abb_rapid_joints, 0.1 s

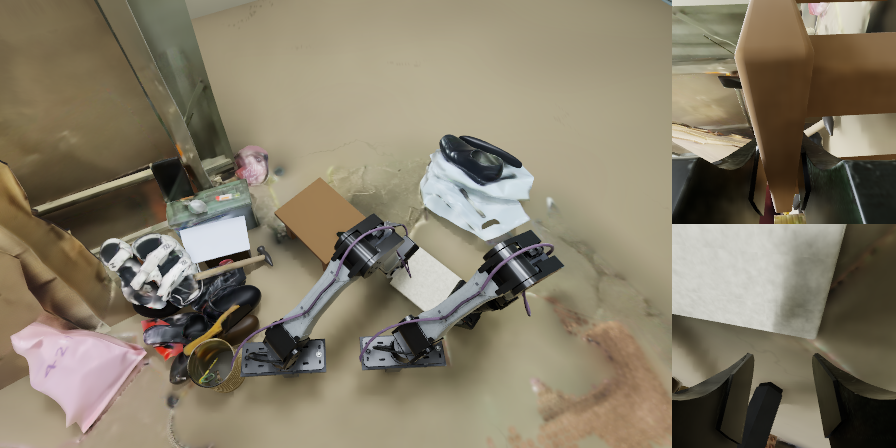R joints -65 129 48 -16 -17 -23, 128 -334 52, 22 24 -95, -65 -69 -32, 54. L joints -51 147 72 9 -87 21, 360 -20 159, 78 62 -5, -1 -7 -100, 22. Camera -185 35 1157, 51 -3 -86, -5 -100 1
T_ROB_R: MoveAbsJ [-64.5,129.3,48.1,-15.9,-17.2,-22.8], vmax, fine, tool0;
T_ROB_R: g_MoveTo 54.2;
T_ROB_L: MoveAbsJ [-50.6,147.3,71.8,9.0,-87.3,20.9], vmax, fine, tool0;
T_ROB_L: g_MoveTo 22.3;

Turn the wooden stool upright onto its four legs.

T_ROB_R: g_MoveTo 56.4;
T_ROB_L: MoveAbsJ [-50.5,147.2,72.0,4.2,-83.8,19.1], vmax, fine, tool0;
T_ROB_L: g_MoveTo 61.2;
